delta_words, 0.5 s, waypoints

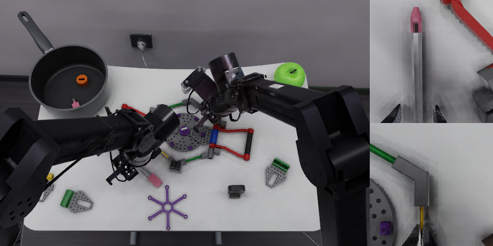R 70 823 418, -30 92 26, 67 0 75, 3. L -105 824 280, -15 98 14, 69 0 72, 27. Camera 841, 1 91 42, 100 -2 0

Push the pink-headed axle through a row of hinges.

R right 6 down 10 near 10 tipnear 2 tipright 1 close 3 L left 1 down 1 tipaway 0 close 27
